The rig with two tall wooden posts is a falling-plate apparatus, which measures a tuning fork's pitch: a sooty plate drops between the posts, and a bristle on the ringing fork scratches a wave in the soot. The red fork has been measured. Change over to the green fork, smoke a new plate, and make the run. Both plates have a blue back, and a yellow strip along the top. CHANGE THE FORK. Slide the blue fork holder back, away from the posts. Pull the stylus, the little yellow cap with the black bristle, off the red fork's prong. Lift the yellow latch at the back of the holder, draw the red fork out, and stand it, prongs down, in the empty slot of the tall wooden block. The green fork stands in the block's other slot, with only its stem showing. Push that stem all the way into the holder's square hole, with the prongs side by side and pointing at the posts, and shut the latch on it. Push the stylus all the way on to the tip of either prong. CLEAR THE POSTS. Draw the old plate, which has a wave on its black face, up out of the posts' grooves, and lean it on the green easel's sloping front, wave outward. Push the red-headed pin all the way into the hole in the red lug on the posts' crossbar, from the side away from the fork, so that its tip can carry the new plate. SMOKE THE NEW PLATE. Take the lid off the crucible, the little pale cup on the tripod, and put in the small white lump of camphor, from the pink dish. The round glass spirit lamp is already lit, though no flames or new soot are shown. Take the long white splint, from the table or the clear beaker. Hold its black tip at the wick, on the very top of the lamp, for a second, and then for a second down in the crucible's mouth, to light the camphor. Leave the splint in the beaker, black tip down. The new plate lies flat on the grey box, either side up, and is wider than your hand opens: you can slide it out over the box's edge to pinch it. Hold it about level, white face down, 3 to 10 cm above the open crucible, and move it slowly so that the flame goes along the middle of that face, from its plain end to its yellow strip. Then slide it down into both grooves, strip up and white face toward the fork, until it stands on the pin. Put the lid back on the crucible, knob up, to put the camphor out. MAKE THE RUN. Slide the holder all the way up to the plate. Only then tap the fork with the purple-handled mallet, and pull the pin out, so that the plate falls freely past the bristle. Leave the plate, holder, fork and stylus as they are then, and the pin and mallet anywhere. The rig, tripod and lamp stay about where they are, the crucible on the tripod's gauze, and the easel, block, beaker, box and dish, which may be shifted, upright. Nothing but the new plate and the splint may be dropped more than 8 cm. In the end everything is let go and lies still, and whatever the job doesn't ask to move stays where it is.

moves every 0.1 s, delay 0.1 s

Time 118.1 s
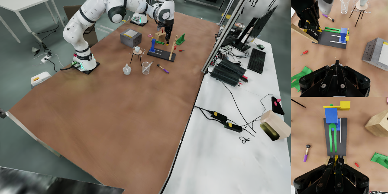C554 R574679552516599494535501594007e459587503 L552669601494594466401499517000e513544711

R490498503502500503493
R490498503502500503493
R491498503501500503493
R492498501
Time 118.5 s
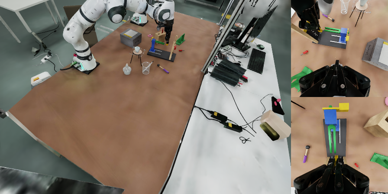C554 R573679553514599495535499594007e458587503 L552669601494594466401499517000e513544711

R494497500
R495496499
R497496499
R498498499
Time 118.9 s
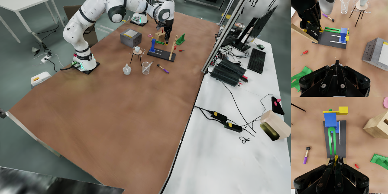C554 R572679554513599495536500593007e458586503 L552669601494594466401499517000e513544711

hold
hold
hold
hold
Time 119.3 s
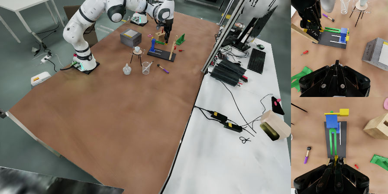C554 R571678553512599495535501594007e458586503 L552669601494594466401499517000e513544711

hold
R502500499
R502500499
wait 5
R500500500
R499499500
R498499501
R497499501
R496499502
R495499502
R494499502
R494499503
R493499503
R494499503
R493499503
